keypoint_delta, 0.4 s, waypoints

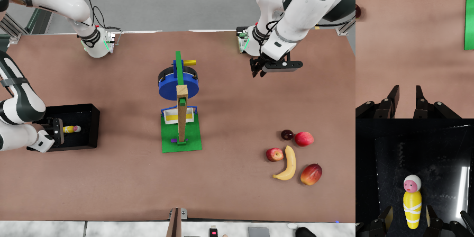R -623 855 242, -2 93 36, 8 36 -93, 58. L 338 623 423, 0 100 1, -100 1 -1, 29. Camera 939, -1 94 33, 100 2 0

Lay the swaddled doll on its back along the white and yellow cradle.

R500547514498499505497502496 L500500500505500500496500500
